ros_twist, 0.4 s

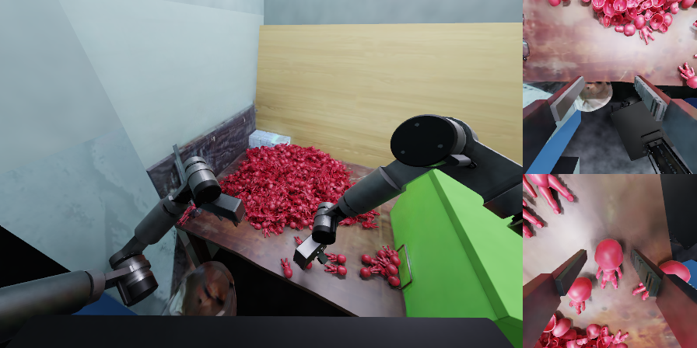R 458 -179 33, 1 0 -100, -65 76 -1, 49. L 537 121 180, 23 -10 -97, -39 -92 0, 57. Base. Camera 141 0 720, 78 0 -63, 1 -100 0

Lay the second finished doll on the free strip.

right_twist: {linear: {x: 0.003, y: 0.004, z: -0.036}, angular: {x: 0.02, y: -0.01, z: -0.01}}
right_gripper: {position: 0.009}
left_twist: {linear: {x: 0.000, y: 0.000, z: 0.000}, angular: {x: 0.00, y: 0.00, z: 0.00}}
left_gripper: {position: 0.057}
cmd_vel: {linear: {x: 0.000, y: 0.000}, angular: {z: 0.000}}
